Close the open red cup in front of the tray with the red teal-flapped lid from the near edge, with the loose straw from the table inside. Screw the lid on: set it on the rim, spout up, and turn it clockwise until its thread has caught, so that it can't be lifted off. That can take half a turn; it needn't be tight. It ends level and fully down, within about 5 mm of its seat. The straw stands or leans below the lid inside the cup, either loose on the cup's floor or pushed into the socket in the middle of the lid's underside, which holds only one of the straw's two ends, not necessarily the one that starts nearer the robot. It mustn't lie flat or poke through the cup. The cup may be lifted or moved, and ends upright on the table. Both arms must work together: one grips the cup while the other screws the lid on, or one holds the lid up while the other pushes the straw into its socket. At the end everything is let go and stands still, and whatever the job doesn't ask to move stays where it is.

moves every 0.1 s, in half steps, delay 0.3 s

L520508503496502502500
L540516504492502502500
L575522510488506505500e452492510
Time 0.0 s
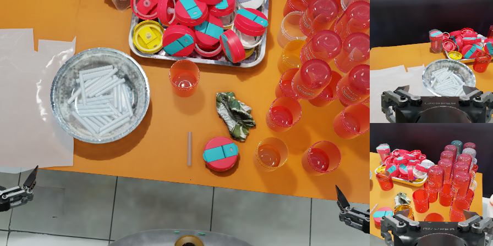C577 R588741277484560579598499521104e572698132 L420741286521559578596501473104e429702141

L597530513482508507500e347438524
L613534510480512507500
L614546500476514509500e253396639
L626554497472514509500e283432714
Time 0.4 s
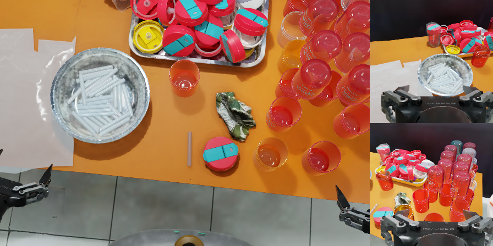C577 R588741277484560579598499521104e572698132 L428745288519565574596502473104e421700144

L634558501473514511500e341484765
L630554503473516513500e410526771
L619552508475514515500e469548760
L619550516475514517500e517558757
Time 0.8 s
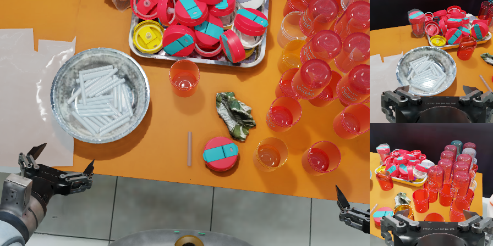C577 R588741277484560579598499521104e572698132 L449752290520575563595501468104e383687168

L631552519475516517500e559566757
L641554525475516517500e595566749
L644552531475518519500e622556728
L632548535479518517500e630534686
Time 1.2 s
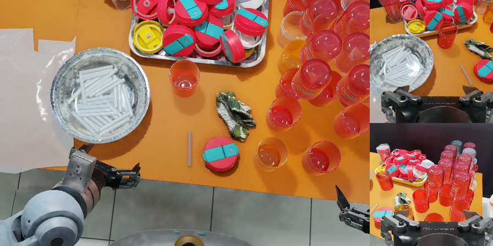C577 R588741277484560579598499521104e572698132 L471762290519586548593500463104e377696211

L614548532481514513500
L595556525481514515500
L589560523481518515500e607450631
L571566524483526517500e601404641
